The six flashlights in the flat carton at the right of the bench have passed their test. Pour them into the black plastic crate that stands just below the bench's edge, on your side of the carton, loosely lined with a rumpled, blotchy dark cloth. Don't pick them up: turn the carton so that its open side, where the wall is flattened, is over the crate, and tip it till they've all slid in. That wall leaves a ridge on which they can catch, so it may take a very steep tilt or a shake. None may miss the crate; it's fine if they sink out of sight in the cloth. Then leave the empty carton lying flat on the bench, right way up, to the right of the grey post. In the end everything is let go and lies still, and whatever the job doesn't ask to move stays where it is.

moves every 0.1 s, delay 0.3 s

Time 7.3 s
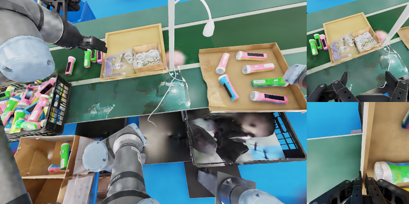C565 R671678359495593536401500487007 L432587350514588545596499472087

R480501576501455500492
R472501574501455500492
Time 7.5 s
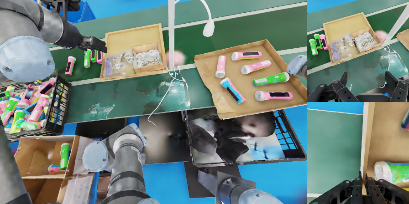C565 R672678368488593535405500469007 L432587350514588545596499472087

R463501570500455500492
R456502566500454500492
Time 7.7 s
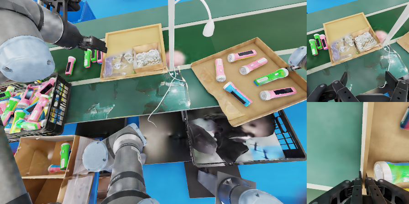C565 R671678375484593533410500456007 L432587350514588545596499472087

R445502560500455500492
R436502555500455501492
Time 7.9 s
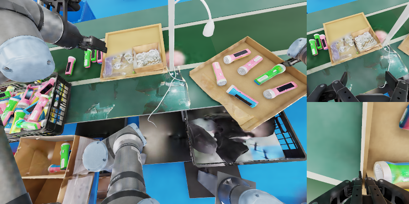C565 R666678386476593528423500436007 L432587350514588545596499472087

R424502547500457501492
R415502540500459501492
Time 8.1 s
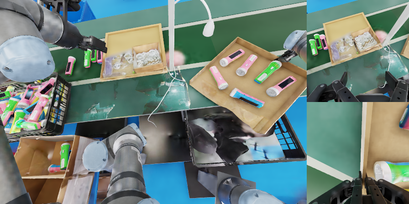C565 R662678392473593524433500426007 L432587350514588545596499472087

R408502532500462501492
R403502525500465500492
